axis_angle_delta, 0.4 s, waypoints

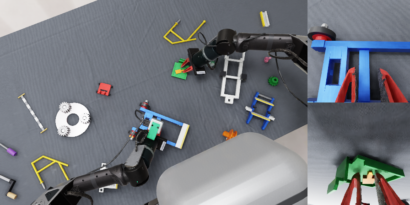R 485 -204 25, 15 45 -88, -98 20 -6, 18. L 313 13 53, 47 -52 -71, -74 -67 0, 23. Camera 217 68 923, 21 -10 -97, -44 -90 0

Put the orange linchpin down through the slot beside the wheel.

right position: -0.1 0.4 -0.8; rotation: 0.57 0.73 -0.38 0.3; gripper: 1.8
left position: 0.0 0.0 0.0; gripper: 2.2
